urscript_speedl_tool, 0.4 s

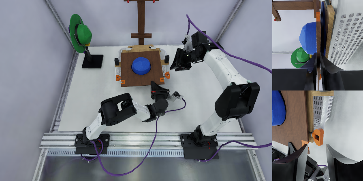R 200 652 494, -46 79 41, 88 47 6, 36. L 77 706 424, 5 -1 100, -1 100 1, 5. Camera 842, -3 88 47, 100 4 0

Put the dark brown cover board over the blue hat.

speedl(in_tool([0.000, 0.000, 0.000, 0.00, 0.00, 0.00]), a=5) # right
rq_move(149) # right
speedl(in_tool([0.000, 0.005, 0.000, 0.00, 0.00, 0.00]), a=5) # left
rq_move(255) # left
